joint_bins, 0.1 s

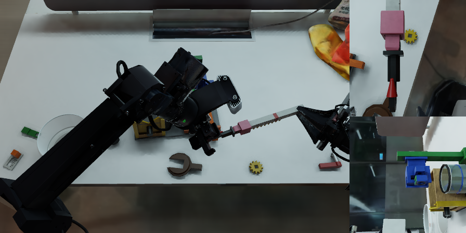R joints -23 85 47 32 -72 82, 393 -272 235, 62 78 -7, -4 -5 -100, 14. L joints -45 117 135 -76 14 18, 318 -57 275, 19 -55 -82, -92 -39 5, 40. Camera -4 -5 852, 51 4 -86, 6 -100 0

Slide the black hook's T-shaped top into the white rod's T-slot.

128 128 128 128 128 128 0 128 129 129 134 130 127 119
